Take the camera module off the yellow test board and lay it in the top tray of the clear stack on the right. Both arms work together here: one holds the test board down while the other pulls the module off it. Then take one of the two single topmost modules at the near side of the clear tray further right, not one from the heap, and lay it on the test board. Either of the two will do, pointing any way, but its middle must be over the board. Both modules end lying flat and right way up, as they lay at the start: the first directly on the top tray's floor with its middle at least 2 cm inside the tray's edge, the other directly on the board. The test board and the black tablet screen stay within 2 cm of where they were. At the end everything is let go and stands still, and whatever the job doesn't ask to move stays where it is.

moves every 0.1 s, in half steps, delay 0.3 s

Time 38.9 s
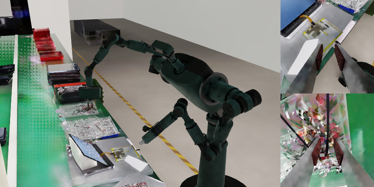C521 R412716761500600500600500496022e462590763 L503694593442574533549500587020e590699576

R500504500
R500504500
R498504499
R498502499
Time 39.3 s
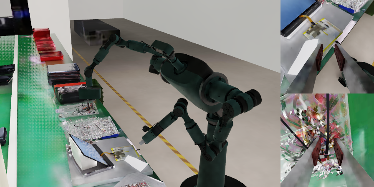C521 R412717761500600500600500496022e461591763 L503694593442574533549500587020e590699576

hold
hold
hold
hold
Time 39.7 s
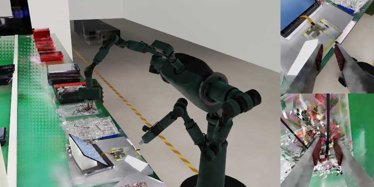C521 R412717761500600500600500495021e461591764 L503694593442574533549501587020e590699576

hold
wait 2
R500502500500502500485
R500504500500502500485
R503504499
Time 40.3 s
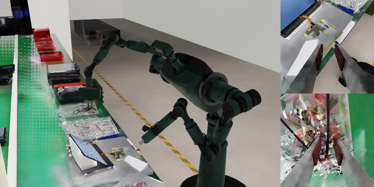C521 R412717761500600499600500495021e461591764 L503694593442574533550501587020e590699576

hold
hold
hold
R500490500
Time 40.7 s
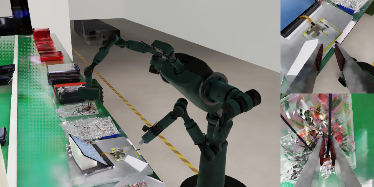C521 R411717761499600500600501495008e461591763 L503694593442574533549501587020e590699576

R501478498
R500474500
R498472499
R498472499
R498474499
R498474499
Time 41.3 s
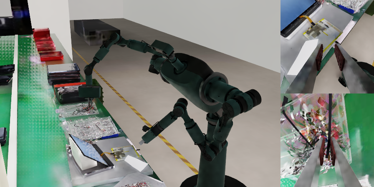C521 R412713761500600500600500495008e463589764 L503694593442574533549501587020e590699576

R498474499
R498472499
R501472498
R501476498
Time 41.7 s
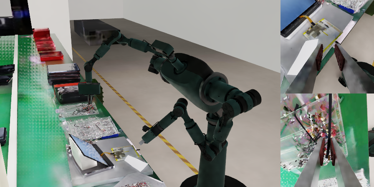C521 R412707761500600500600500495008e465586765 L503694593442574533549501587020e590699576

R498488499
hold
hold
hold
